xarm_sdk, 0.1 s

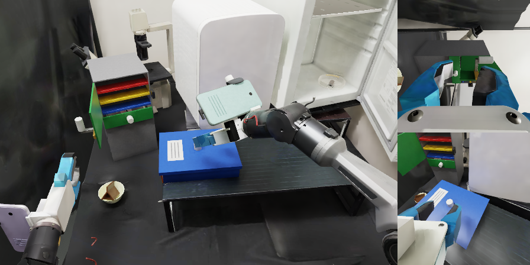R 376 -60 260, 72 37 -59, 45 -89 0, 52. L 361 300 222, 100 7 0, 0 -1 100, 42. Camera -219 32 744, 79 -9 -61, -12 -99 -1
right.set_servo_cartesian([376.4, -59.8, 259.7, 179.8, -54.0, 27.0])
right.set_gripper_position(327)
left.set_servo_cartesian([360.7, 300.2, 221.9, 90.1, -0.3, 94.2])
left.set_gripper_position(264)

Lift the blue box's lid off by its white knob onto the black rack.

right.set_servo_cartesian([378.0, -59.0, 257.3, 179.7, -54.0, 27.2])
right.set_gripper_position(330)
left.set_servo_cartesian([360.5, 300.3, 221.6, 90.1, -0.2, 94.3])
left.set_gripper_position(266)
